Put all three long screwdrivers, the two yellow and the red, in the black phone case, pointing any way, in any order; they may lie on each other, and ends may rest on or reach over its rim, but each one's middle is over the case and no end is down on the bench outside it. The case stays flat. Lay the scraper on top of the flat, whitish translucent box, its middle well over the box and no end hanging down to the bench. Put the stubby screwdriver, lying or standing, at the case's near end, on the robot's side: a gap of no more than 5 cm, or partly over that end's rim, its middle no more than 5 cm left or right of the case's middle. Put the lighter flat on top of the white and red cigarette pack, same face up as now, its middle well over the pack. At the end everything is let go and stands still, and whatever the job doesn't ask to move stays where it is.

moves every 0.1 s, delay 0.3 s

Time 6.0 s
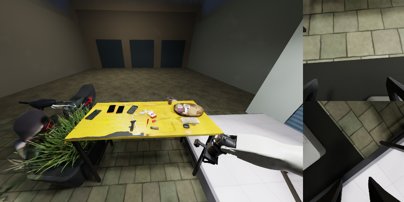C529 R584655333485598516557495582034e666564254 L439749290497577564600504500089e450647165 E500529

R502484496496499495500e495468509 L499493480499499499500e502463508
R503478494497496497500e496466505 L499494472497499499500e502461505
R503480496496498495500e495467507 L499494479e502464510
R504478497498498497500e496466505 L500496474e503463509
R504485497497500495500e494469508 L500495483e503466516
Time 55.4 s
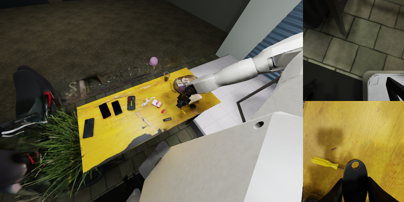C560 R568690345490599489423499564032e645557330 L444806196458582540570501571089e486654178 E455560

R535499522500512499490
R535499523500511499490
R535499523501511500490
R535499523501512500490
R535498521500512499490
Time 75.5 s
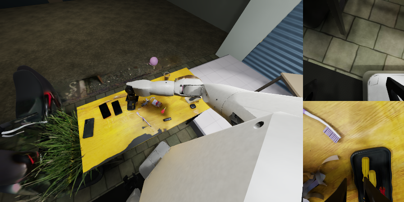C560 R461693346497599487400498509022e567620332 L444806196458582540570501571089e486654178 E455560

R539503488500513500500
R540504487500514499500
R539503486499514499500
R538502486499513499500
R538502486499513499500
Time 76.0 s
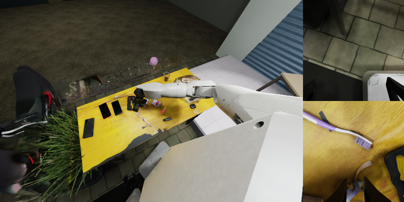C560 R477693340494599488406498535022e586621330 L444806196458582540570501571089e486654178 E455560

R538502487500514499500
R539503486500514499500
R540504485499513499500
R540503485499513499500
R540503485499513499500
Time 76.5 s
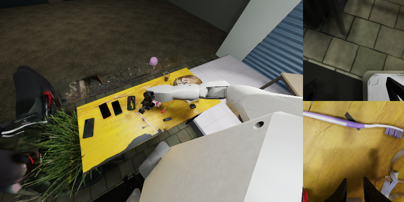C560 R493693334490599490418498557022e604618327 L444806196458582540570501571089e486654178 E455560

R539503484499513499500
R540504484499514498500
R540504483499514498500
R540503483499513498500
R540503482499513499500
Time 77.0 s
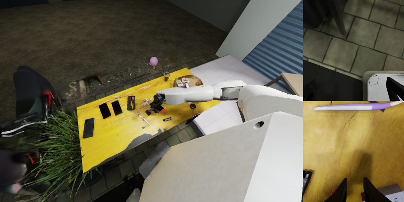C560 R509692328487599492435498576022e621612322 L444806196458582540570501571089e486654178 E455560

R542503481499514499500e536489476
R542504481499515498500e536490472
R542504480498516499500e536490470
R539504480498514498500e532490473
R537506481498513498500e529491473
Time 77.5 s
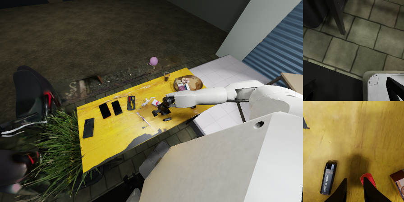C560 R523692324486599495451498587022e634607316 L444806196458582540570501571089e486654178 E455560

R533507483499511498500e526493474
R529508484499509499500e521495477
R523508485498507499500e517497480
R517508486498505499500
R508505491498503499500
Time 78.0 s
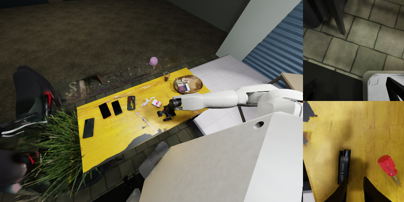C560 R534693320486599497466498594022e643605307 L444806196458582540570501571089e486654178 E455560

R502505495
R499506499
R498507500
R499508500
R499505501
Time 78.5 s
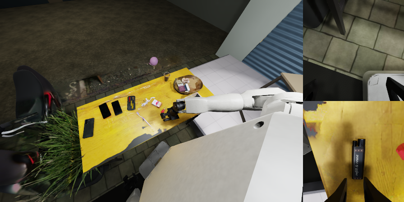C560 R540696316487599496472500596022e648604302 L444806196458582540570501571089e486654178 E455560

R498502502
R499501501
hold
hold
hold
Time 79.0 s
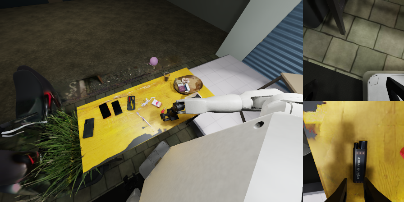C560 R540698315487599495472501596022e647606301 L444806196458582540570501571089e486654178 E455560

R496509503501499501524
R493516504501499501524
R494512503500500500514
R494509503
R496511504
R497513503
R498508501
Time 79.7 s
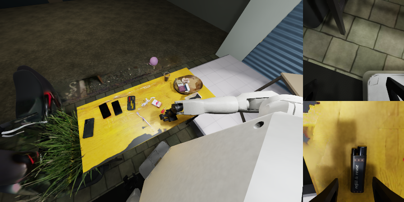C560 R538703316486599496471500596045e645609300 L444806196458582540570501571089e486654178 E455560

R498506500
R499506500
R500508501
R499508499
R499509500e498508493
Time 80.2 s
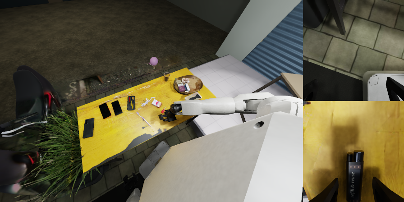C560 R538707317486599496471500596045e643611300 L444806196458582540570501571089e486654178 E455560

R499506500e499507493
R499504499
hold
hold
hold
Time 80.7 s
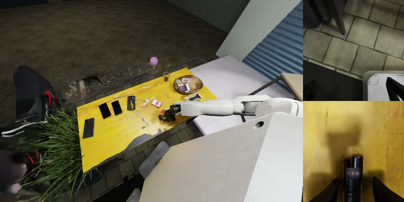C560 R537710317486599496471499596045e642614298 L444806196458582540570501571089e486654178 E455560

R501501500500500500468
R501501500500500500468
R500500501500500500481
R500500500500500500491
R500501500500500500491
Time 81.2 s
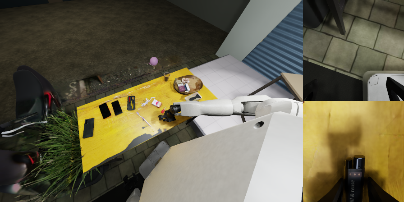C560 R537710317486599496471500596028e642614298 L444806196458582540570501571089e486654178 E455560

R500501499500500500491
R500486501
R500472501
R498463503
R498465505500498500490
R494471512
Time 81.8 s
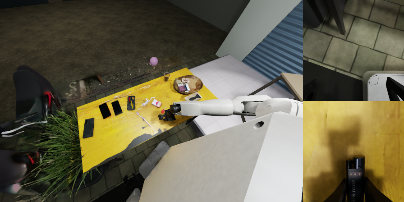C560 R537707318486599497472499596023e643613298 L444806196458582540570501571089e486654178 E455560

R490475519500498500490
R486484526
R481487535501498501490
R481494537
R480496537501498500490
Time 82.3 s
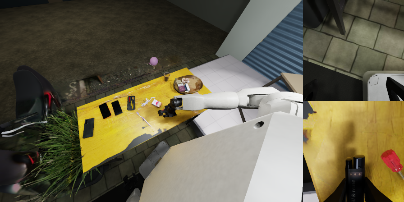C560 R535693322486599495470501595023e643606306 L444806196458582540570501571089e486654178 E455560

R479496537
R478495538
R478495539502499501490
R478496536
R479497533500498501490e477513509
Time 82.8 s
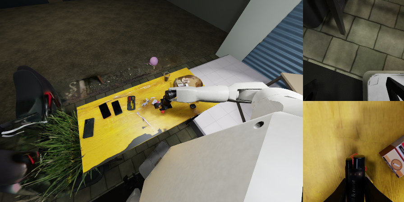C560 R527691337488599494467501594023e635608315 L444806196458582540570501571089e486654178 E455560

R480497531e479513507
R484498522
R488501516
R491504514
R492506513
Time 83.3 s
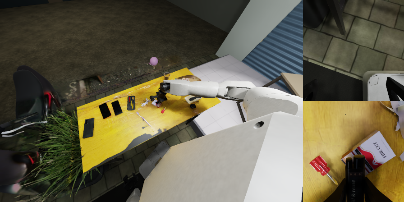C560 R519689354487599495465500594023e625612320 L444806196458582540570501571089e486654178 E455560

R491503510500499501490
R491501509
R494501506
R497504503
R498507500
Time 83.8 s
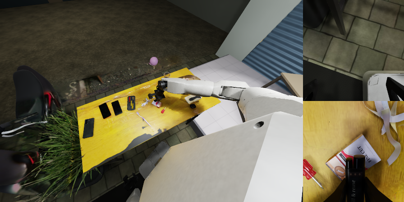C560 R515691360487599495464500593023e620614322 L444806196458582540570501571089e486654178 E455560

R499509499e496510493
R499509498e496511493
R498506497
R500506495
R501503498
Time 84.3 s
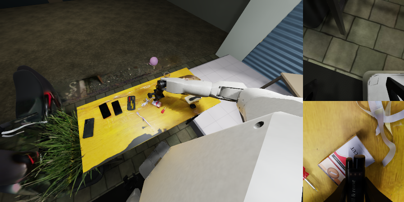C560 R514692362486599496464499593023e618615321 L444806196458582540570501571089e486654178 E455560

hold
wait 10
R500507494500495500490
R500512489500490500490
R501510491500493499490
R500508496500496499490
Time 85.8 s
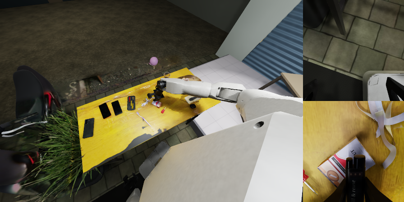C560 R513693361486599496463499593023e618617320 L444806196458582540570501571089e486654178 E455560

R500508499500496500490
R499509498500496500490
R499506497
R498504499
R498505501
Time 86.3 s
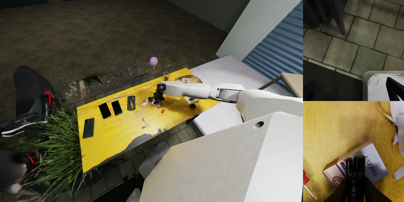C560 R515699357488599493453500588023e618617320 L444806196458582540570501571089e486654178 E455560

R499507502
R498508501
R498507500
R498504500
R498502500
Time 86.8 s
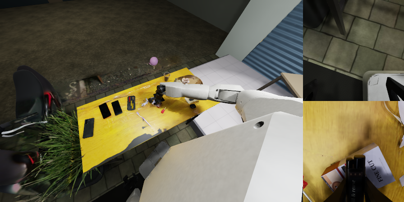C560 R515702357488599493452500588023e617618319 L444806196458582540570501571089e486654178 E455560

R499502500
R499502500
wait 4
R500501500500500500514
R500501500500500500514
R500501500500500500511
R501500498
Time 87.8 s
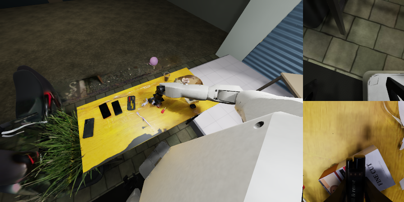C560 R514703357488599493452500588024e616619319 L444806196458582540570501571089e486654178 E455560

hold
hold
hold
R501486499500499500500
R502473499500497500500
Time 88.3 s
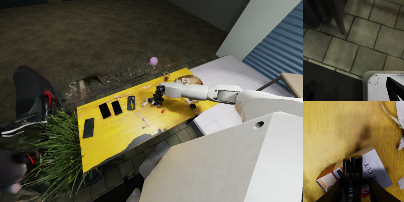C560 R514703357487599494452499588036e616619319 L444806196458582540570501571089e486654178 E455560

R507470493501492501500
R514475490501489500500
R520487479500485499500
R523497472500483499500
R523501471500483500500
R522502475501486500500
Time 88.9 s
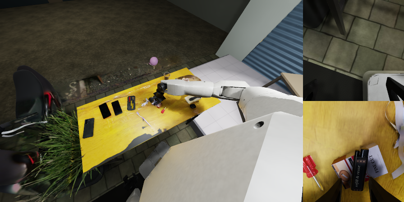C560 R516693353488599492441499581036e622612322 L444806196458582540570501571089e486654178 E455560

R516501485501491499500
R512503488501493499500
R509504489501493500500
R508504489500493501500
R510505491500494500500
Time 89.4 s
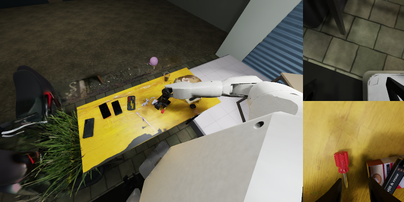C560 R525693341491599489424500566036e630604322 L444806196458582540570501571089e486654178 E455560

R507504495501496499500
R503501497
R500503499
R500505501
R500508501
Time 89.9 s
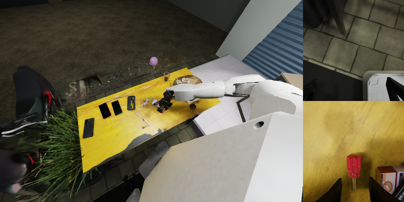C560 R528695336492599488419500558036e632602322 L444806196458582540570501571089e486654178 E455560

R500508501
R499506501
R498503501
R499501502
hold
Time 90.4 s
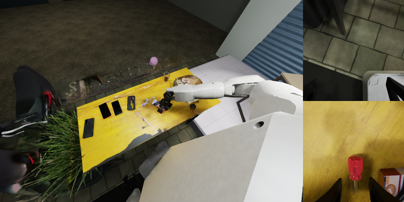C560 R529697336492599489418500558036e632603322 L444806196458582540570501571089e486654178 E455560

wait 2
R499508500500500501512
R498517498500499501512
R499514497500500500507
R499513495
R498512499
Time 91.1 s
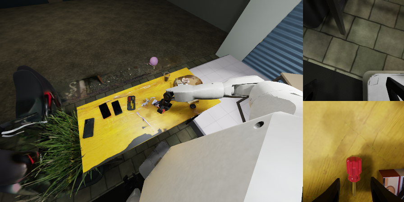C560 R528699337491599489418499557043e631604321 L444806196458582540570501571089e486654178 E455560

R499513500
R499509498
R499507499
R499507501
R500509501
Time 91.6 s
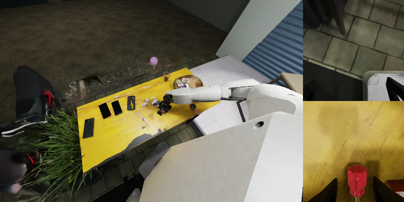C560 R529705335492599489418500557047e630608319 L444806196458582540570501571089e486654178 E455560

R499508499
R498508499
R498506500
R498503501
hold
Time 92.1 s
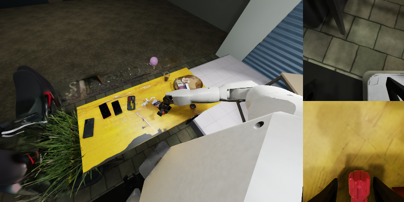C560 R529709335492599488418500557047e629610318 L444806196458582540570501571089e486654178 E455560

hold
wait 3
R500501500500500500468
R500501500500500500468
R500501500500500500481
R500501500500500500491
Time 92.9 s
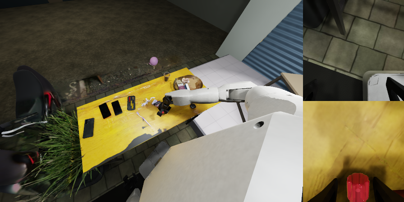C560 R528710335492599488418500557041e629610318 L444806196458582540570501571089e486654178 E455560

R500501500500500500491
R500501500500500500491
R499487500
R498473500
R490467499500502500490
R485470502500504500490
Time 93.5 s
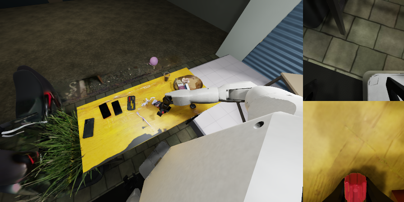C560 R528709335492599488418500557025e629610318 L444806196458582540570501571089e486654178 E455560

R474481499500506501490
R466488494499507501490
R460494493499507501490
R460497494500506501490
R461498497500506501490
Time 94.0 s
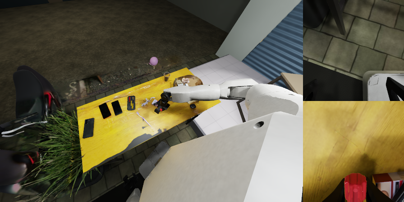C560 R522698336492599490422500563025e627609320 L444806196458582540570501571089e486654178 E455560

R462498497500506501490
R462498497500506501490
R462498497500506501490
R462498497499506501490
R462498497499506501490
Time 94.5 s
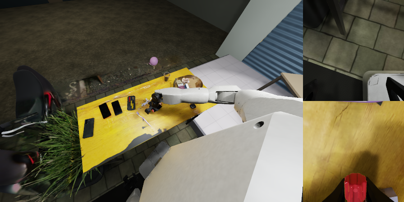C560 R504696333490599491429500571025e614620319 L444806196458582540570501571089e486654178 E455560

R462498497500506501490
R462498496500505500490
R462499496500505500490e465519490
R461498497500506501490e464519488
R460498494499506502490
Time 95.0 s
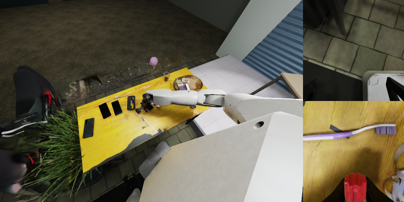C560 R489696332489599492436499577025e600628318 L444806196458582540570501571089e486654178 E455560

R463500491498506500490
R463498496499506500490
R462497498500506501490e463513487
R462497498500506501490e463514483
R465499493499505501490
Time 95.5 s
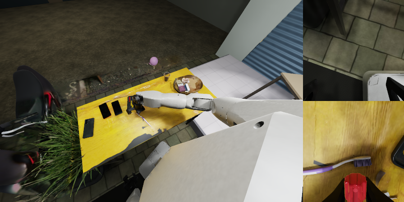C560 R470696330488599492445500583025e582635314 L444806196458582540570501571089e486654178 E455560

R477501489498503500490
R482501496
R485503502500503500490e481509484
R486505502500504500490e481511481
R485504493
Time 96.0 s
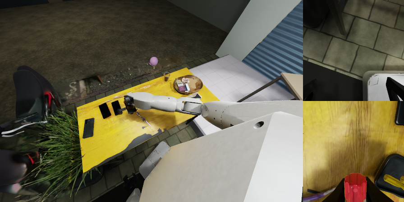C560 R454695328487599493451500587025e567640308 L444806196458582540570501571089e486654178 E455560

R490508485
R496505494499501499490
R499505500e493508485
R501508501e495510481
R499510497
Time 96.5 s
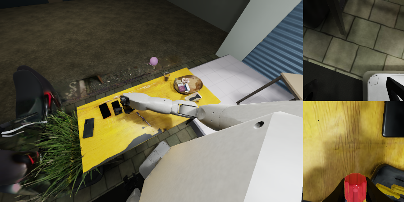C560 R448696329486599494455499589025e560642303 L444806196458582540570501571089e486654178 E455560

R501514486497499499490
R502510493
R502504499e499505490
R501501500e499505491
R500501497
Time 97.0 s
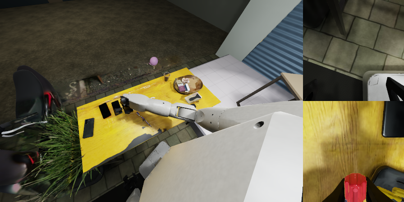C560 R448699329487599495456498590025e557644299 L444806196458582540570501571089e486654178 E455560

R500503493
R502503496
R502501499
R501501500
hold
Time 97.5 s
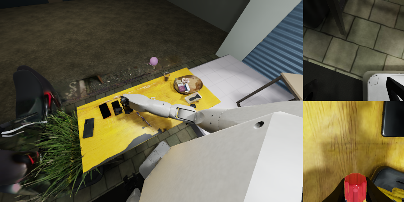C560 R447699330487599495456498590025e557645297 L444806196458582540570501571089e486654178 E455560

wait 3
R499508500
R498514500
R498517498
R499512496e493507483
R499509497e493507482
R497509495
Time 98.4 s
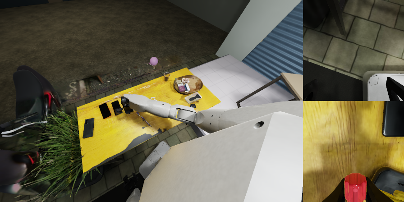C560 R448702330487599495456498590025e556645295 L444806196458582540570501571089e486654178 E455560

R497510493
R499510498
R500509500e495504487
R500509499e494505485
R498507495
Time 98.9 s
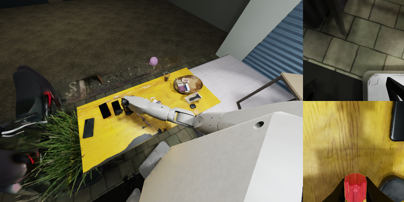C560 R447706330487599495456499590025e554647290 L444806196458582540570501571089e486654178 E455560

R498505492
R499502498
hold
hold
R499500501500500500514
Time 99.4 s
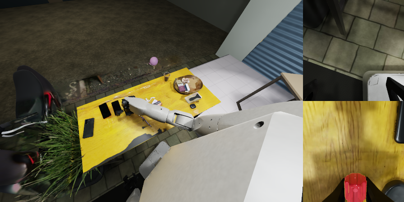C560 R447708329487599495456499590025e552648287 L444806196458582540570501571089e486654178 E455560

R499500501500500500511
R500501501500500500508
hold
hold
hold
